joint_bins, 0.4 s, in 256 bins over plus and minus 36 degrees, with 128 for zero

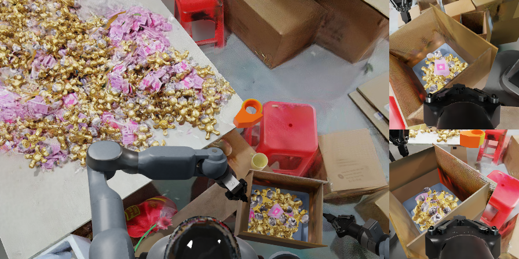R joints -122 48 80 100 22 -4 -65, 214 -472 317, 48 45 -76, 67 -75 -3, 0. L joints -12 -72 69 -100 -17 20 49, 259 -175 318, -27 -48 -84, -66 72 -20, 0. Camera 35 4 1595, 38 2 -92, 3 -100 -2

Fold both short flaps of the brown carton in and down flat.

134 128 106 141 119 125 142 0 138 103 131 148 133 130 118 0
